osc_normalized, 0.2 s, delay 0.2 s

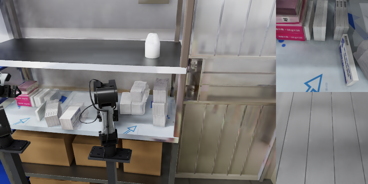R 287 -207 40, 79 14 -60, 17 -98 0, 67. L 189 325 230, 83 1 -55, 2 -100 2, 98. Camera -750 -506 783, 88 10 -47, 11 -99 0

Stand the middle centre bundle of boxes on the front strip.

[-0.035, 0.000, 0.061, 0.018, -0.021, -0.001, -0.96, 0.000, 0.000, 0.000, 0.000, 0.000, 0.000, -1.00]
